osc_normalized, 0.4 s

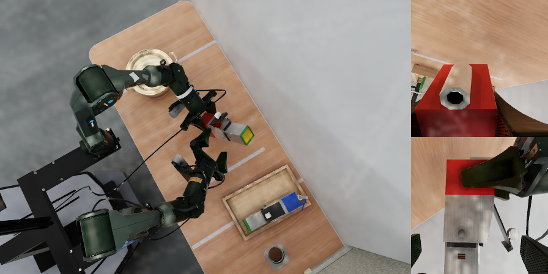R 324 -65 160, 71 57 -41, -15 70 70, 99. L 351 8 89, 21 -76 -61, 90 39 -18, 48. Camera 213 -201 1102, 10 18 -98, 87 -49 0

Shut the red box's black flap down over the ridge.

[0.010, 0.014, -0.003, 0.000, 0.000, 0.000, -1.00, 0.000, 0.000, 0.000, 0.000, 0.000, 0.000, 0.94]
